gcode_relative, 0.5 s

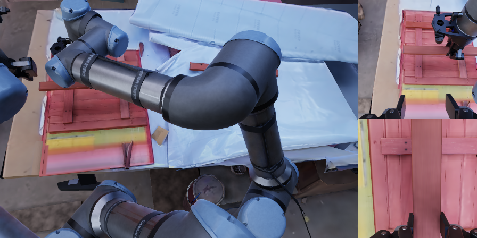R 569 192 166, 1 5 -100, 100 0 1, 35. L 374 312 428, 47 -2 -88, 2 -100 3, 55. Camera -73 47 908, 51 -17 -84, -17 -98 9

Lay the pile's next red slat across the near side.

T1 G91 G1 X0.6 Y-0.8 Z-0.5 A0.0 B0.0 C0.0 S0.1
T2 G91 G1 X0.0 Y0.0 Z0.0 A0.0 B0.0 C0.0 S55.5
